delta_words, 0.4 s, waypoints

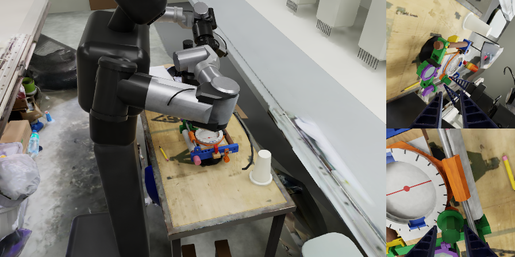R 3 766 1012, 2 100 0, -100 2 3, 33. L 72 679 1258, 20 57 -80, 57 -73 -37, 23. Camera 905, 0 62 79, 100 0 0

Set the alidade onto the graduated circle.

R left 1 up 44 tipaway 0 open 1 L right 0 tipaway 0 close 1
